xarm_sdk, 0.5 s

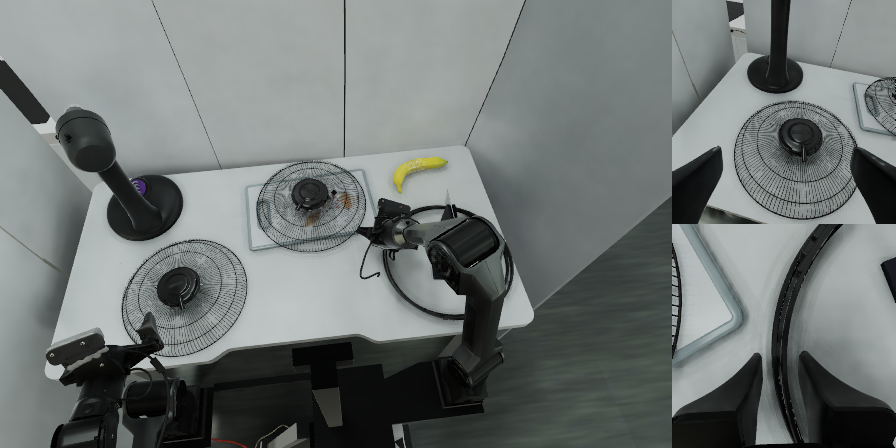R 356 -207 33, 41 -18 -90, -41 -91 -1, 26. L 104 344 254, 86 18 -49, 25 -97 7, 100. Camera -145 -38 940, 53 -3 -85, -10 -99 -2
right.set_servo_cartesian([355.8, -207.0, 33.4, -179.4, -26.2, -24.7])
right.set_gripper_position(221)
left.set_servo_cartesian([104.0, 343.6, 254.2, 171.2, -60.6, 22.1])
left.set_gripper_position(850)

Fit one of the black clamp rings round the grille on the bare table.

right.set_servo_cartesian([353.0, -208.0, 30.3, -179.6, -25.9, -24.2])
right.set_gripper_position(222)
left.set_servo_cartesian([104.1, 343.6, 254.4, 171.2, -60.6, 22.1])
